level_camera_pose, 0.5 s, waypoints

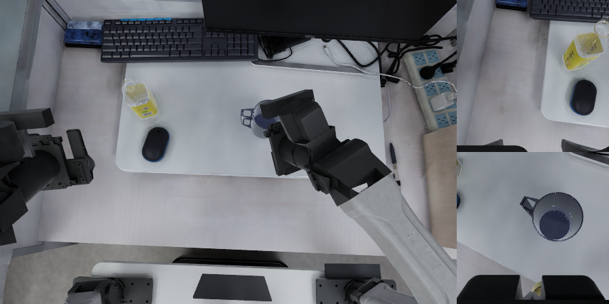R 107 630 113, -28 88 37, 92 14 36, 0. L -315 590 90, -5 83 55, 100 0 9, 74. Camera 807, 0 98 20, 100 0 0
R527658278472588537592514536000 L421647272495583555600500509074

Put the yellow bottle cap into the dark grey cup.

R527652293472588537595522521000 L421648272495583555600500509074
